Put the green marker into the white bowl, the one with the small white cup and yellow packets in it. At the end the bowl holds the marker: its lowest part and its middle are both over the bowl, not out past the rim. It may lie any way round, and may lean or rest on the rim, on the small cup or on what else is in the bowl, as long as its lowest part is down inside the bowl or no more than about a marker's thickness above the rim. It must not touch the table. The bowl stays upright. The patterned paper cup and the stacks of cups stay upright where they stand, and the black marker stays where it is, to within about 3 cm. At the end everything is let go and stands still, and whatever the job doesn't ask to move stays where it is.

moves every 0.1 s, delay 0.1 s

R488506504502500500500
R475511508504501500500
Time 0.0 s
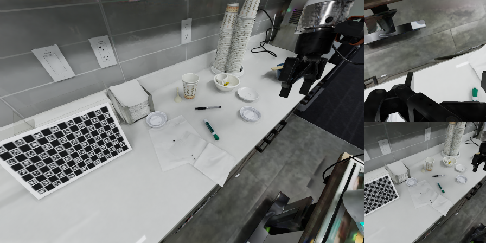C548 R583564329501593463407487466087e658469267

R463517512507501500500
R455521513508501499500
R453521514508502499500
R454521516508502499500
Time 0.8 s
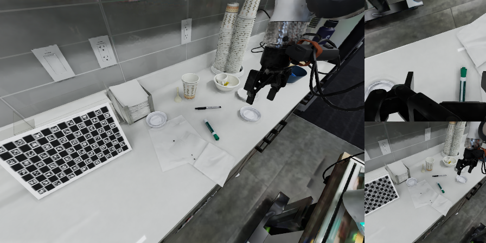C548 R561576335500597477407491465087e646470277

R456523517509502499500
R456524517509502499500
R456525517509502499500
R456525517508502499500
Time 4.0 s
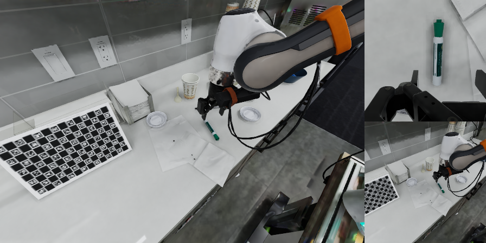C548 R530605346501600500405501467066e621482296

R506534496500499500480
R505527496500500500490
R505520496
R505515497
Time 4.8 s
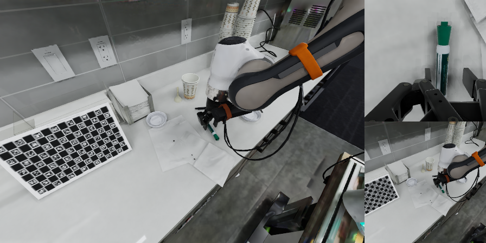C548 R530618346501600500406501467045e616486300

R506509497
R506508497
R505505497
R505503497
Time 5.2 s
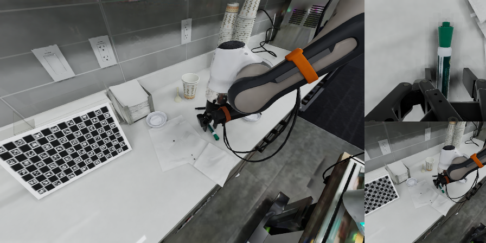C548 R531620346501600500406501467045e616487300

R505501497
R505500497
R505500497
R505500497
R505499498
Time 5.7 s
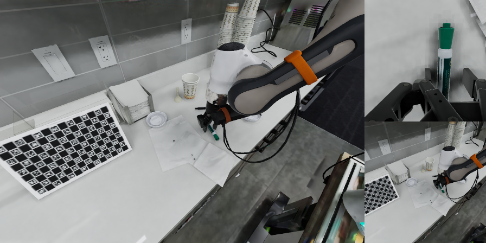C548 R531621345501600500406501467045e615487300

R504498499
R503497499
R502496499
R502496499
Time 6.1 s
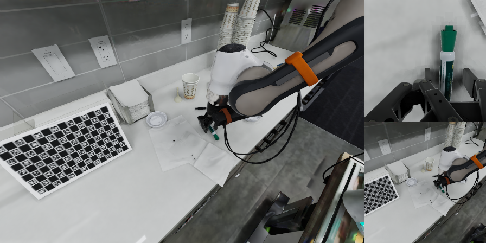C548 R532621345501600500406501467045e616487300

R501498500
hold
hold
hold
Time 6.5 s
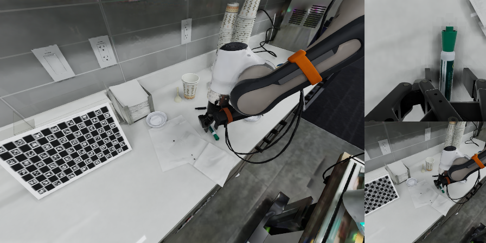C548 R532620345501600500406501467045e616486300

hold
R500501500500500500460
R500501500500500500460
R499501500500500500460
R499500500500500500466
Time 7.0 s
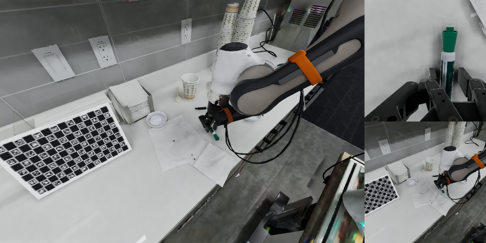C548 R532620345501600500406501467024e616486300

R499500500500500500476
R499500500500500500483
R499500500500500500483
R499500500500500500483
R501486504
R503471507
R510456522499501500490
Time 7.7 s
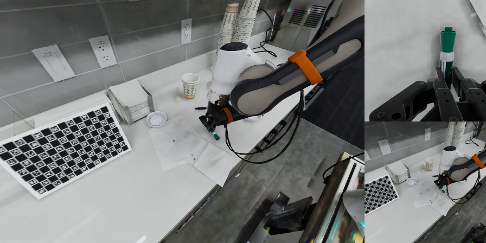C548 R532619345500600501406500467017e618485299

R518445534499503499490
R523449541498507499490
R524458541497510499490
R523469538496512500490
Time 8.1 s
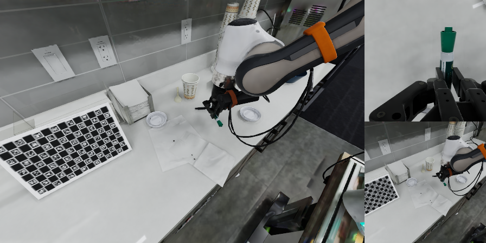C548 R537605357501600503403501475017e623482298

R515482524495509500490
R513486524495510500490
R513487526495512500490
R515485532496515500490
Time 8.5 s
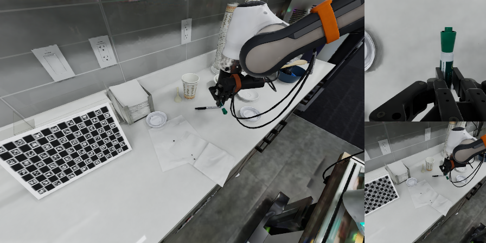C548 R543600367501600503401501485017e626481298

R511488525496512500490
R512489527496512500490
R512490529495513501490
R514491535495515501490
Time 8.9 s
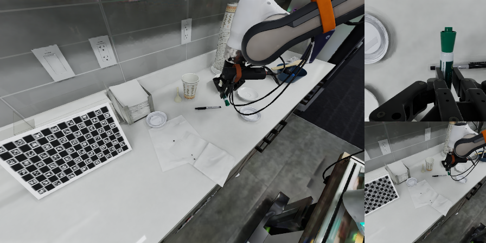C548 R548596376501600504400501498017e627481300

R510494528495512501490
R510496530495512501490
R509497532495513500490
R511497537495515500490
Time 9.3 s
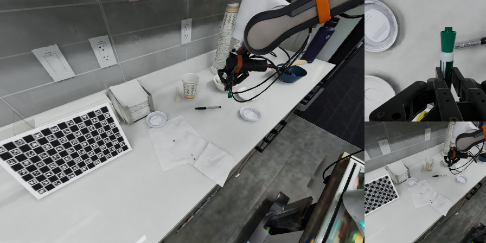C548 R554594386501600503401501511017e628482302

R507498529495511501490
R508500531495512501490
R509500533495513501490
R511500539495515501490
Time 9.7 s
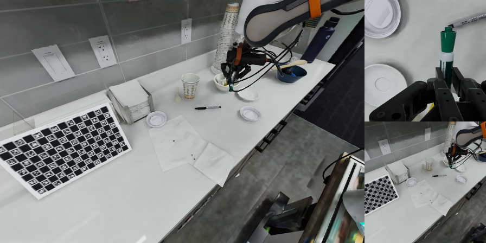C548 R559592396501600503403501524017e627484306

R507501531495511501490
R508502532496512502490
R508503534496513502490
R511503539495515502490
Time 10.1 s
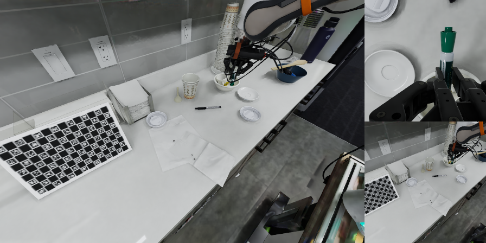C548 R564592407501600503407500536017e627487310

R507503531495511502490
R507504533495512502490
R506506531495512502490
R506506531495512502490
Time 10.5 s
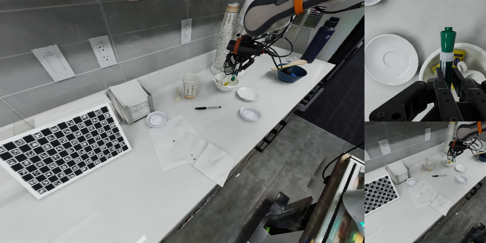C548 R570592417502600503412500548017e626490315

R505506529496510502490
R502506522496508502490
R500507518496507502490
R498507514495506502490
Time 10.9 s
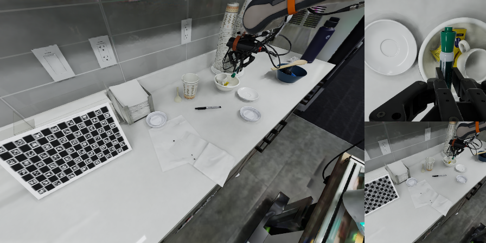C548 R573593425502600503417500556017e625494319

R498508512495505502490
R498508510495504502490
R498508509496504502490
R498507508496504502490
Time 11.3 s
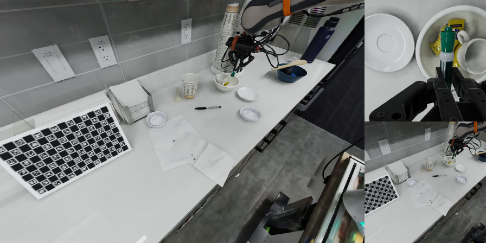C548 R574594428502600503420500560017e624497322

R498507508496504503490
R498506506495503503490
R497505504495502503490
R496505502495501502490
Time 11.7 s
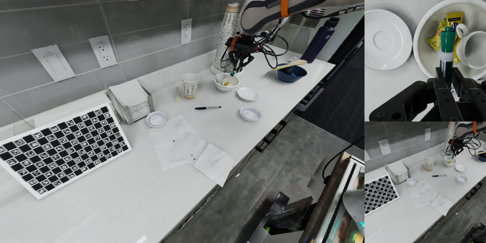C548 R575595430502600503422500562017e624498323

R495504500496501502490
R494504499496500502490
R494504498496500502490
R494503498496500502490
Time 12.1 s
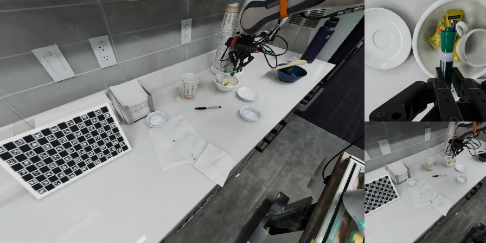C548 R575595431502600502422500563017e624499324

R495503499496500502490
R497502500497500502490
R499502501
hold
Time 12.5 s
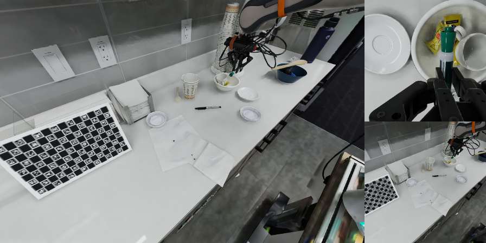C548 R574596430501600499423501564017e624500325

hold
hold
R499499498
R500499498
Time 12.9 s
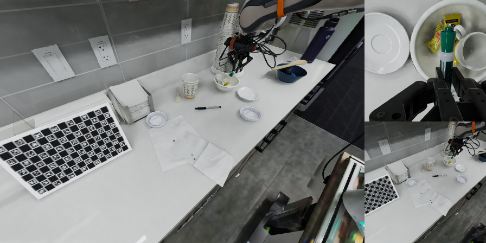C548 R574596431500600499423501563017e623501325

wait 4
R500507498506500495490
R500516497512500491490
R501522497516500487490
R502524495518501486490
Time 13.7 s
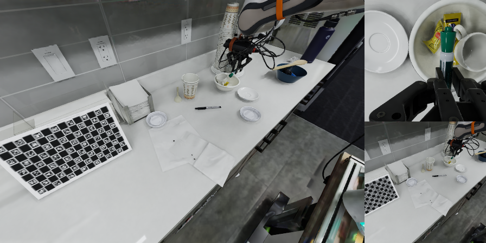C548 R573599431505600504421501562017e622501324

R503520495517501488490
R505512497513501491490
R507507498512501493490
R508504500511502494490
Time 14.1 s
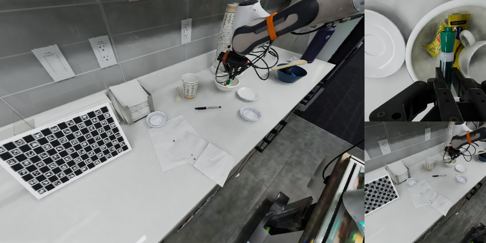C548 R573606430515598515421503562017e617501321

R507504501512502494490
R505504499511501495490
R503505499509501496490
R503505499507501497490
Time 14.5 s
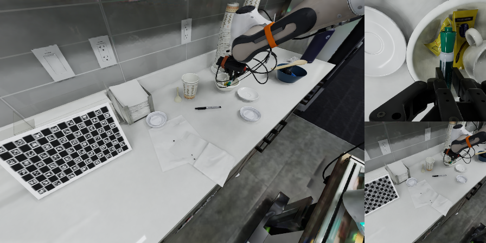C548 R574609430520596521422502562017e616501320

R503503500506501498490
R503501502506500498490
R502500502506500499490
R501499502506500499490
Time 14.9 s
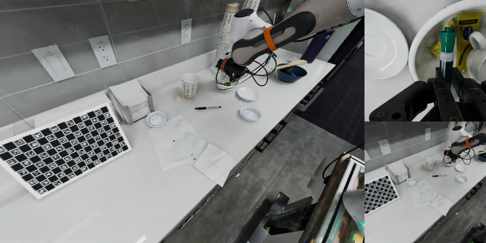C548 R574610430520595522422503562017e615501319

R501499502505501499490
R501499501505501499490
R500499500504500499490
hold
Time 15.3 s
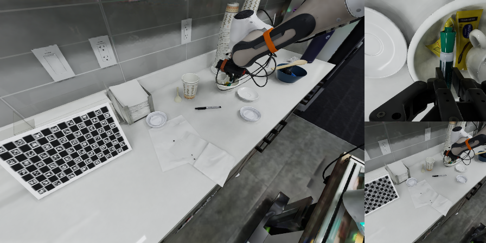C548 R574610430521594525422501563017e615500319

R501498499
R501497499
R502497500
R501498500
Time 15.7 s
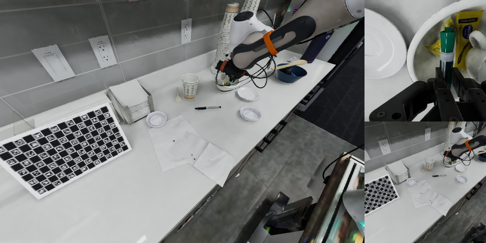C548 R574610430522594526422500563017e614500318

hold
hold
hold
hold
R499501500500500500514
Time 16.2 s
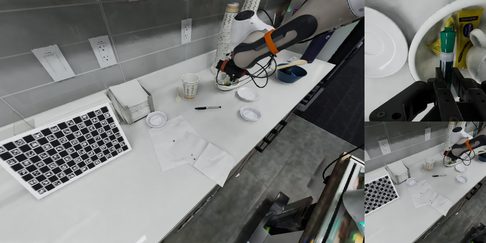C548 R575609430522594526422500563017e615500318

R499500500500500500510
R499500500500500500510
hold
R499489500
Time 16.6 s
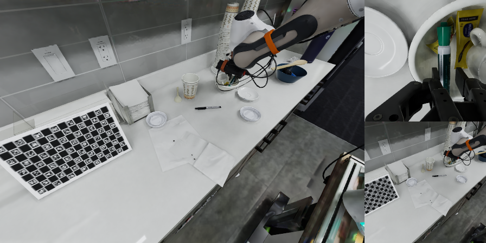C548 R575609430522594526422500563026e615499317

R499478500
R499455500
R500435499
R501431497
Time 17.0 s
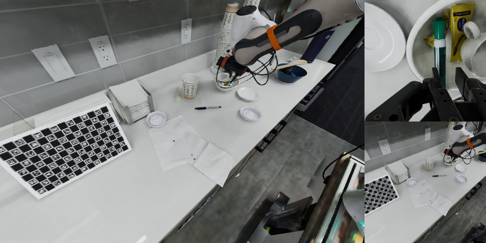C548 R574601431520594528423498563026e617496316

R502434496
R502457496497499498500
R502479497497499498500
R501495499497499498500
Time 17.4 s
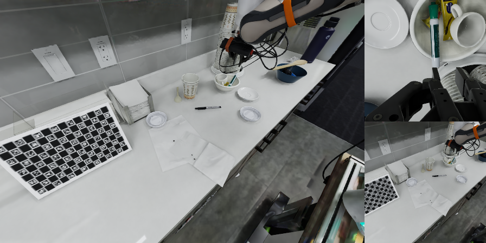C548 R574584430520594528423497564026e620491312

R500502500497499497500
R500503500498498497500
R500502501498498498500
R499501502
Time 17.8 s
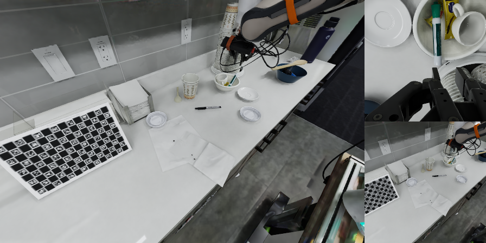C548 R575584429521594527422499563026e620491312

R499500503
R498500503
R498500502
hold
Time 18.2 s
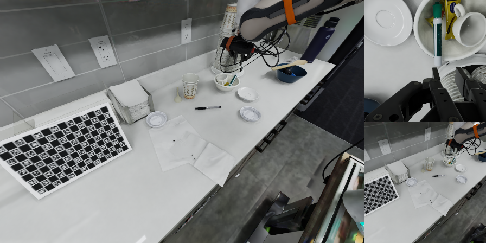C548 R574584430522594526422500562026e620492312

hold
hold
hold
hold
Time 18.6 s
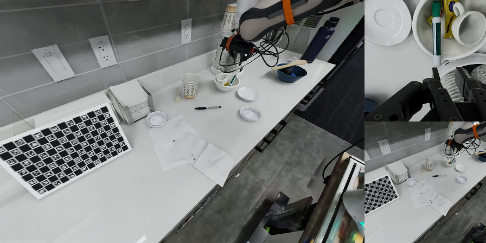C548 R574584430522594526422500562026e619492313

hold
hold
hold
hold
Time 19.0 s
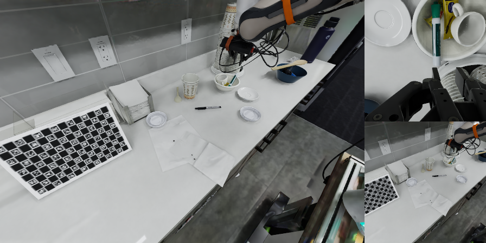C548 R574584430521594526422500563026e619492313

hold
hold
hold
hold
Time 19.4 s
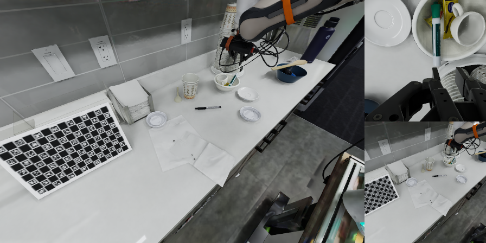C548 R574584430521594526422500563026e619492313

hold
hold
hold
hold
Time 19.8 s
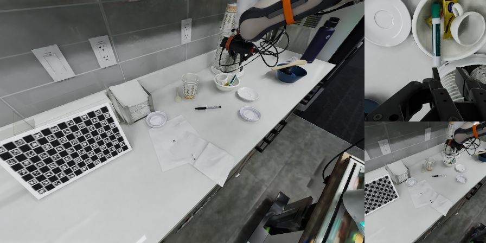C548 R574584430521594526422500563026e619492313

hold
hold
hold
hold
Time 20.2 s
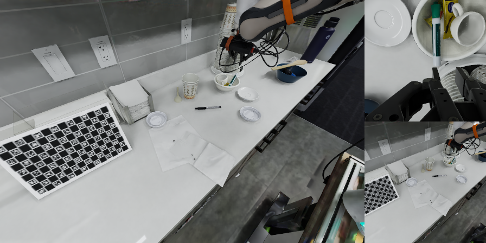C548 R574584430521594526422500563026e619492313

done
